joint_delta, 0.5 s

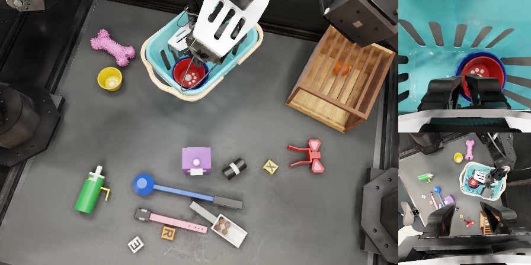R joints -15 18 -40 -2 91 0, 137 18 334, 10 36 -93, 97 -26 1, 70. L joints 40 31 -8 -17 71 75, 253 66 49, -26 -13 -95, -85 51 16, 14. Camera -115 -29 700, 28 8 -96, 24 -97 -1

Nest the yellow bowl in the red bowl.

R500498538503379507501 L519428431506630451502
